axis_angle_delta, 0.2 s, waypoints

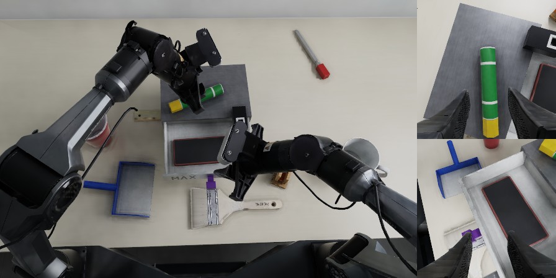R 202 -54 174, 17 61 -77, 93 -35 -8, 40. L 374 2 206, 21 -34 -92, -92 -38 -8, 44. Camera -3 -2 848, 36 -3 -93, -3 -100 2

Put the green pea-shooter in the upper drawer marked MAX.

right position: 0.0 0.0 0.0; rotation: 0.54 -0.45 0.71 0.1
left position: 0.0 0.0 -0.3; rotation: 0.95 0.26 0.15 0.3; gripper: 4.4
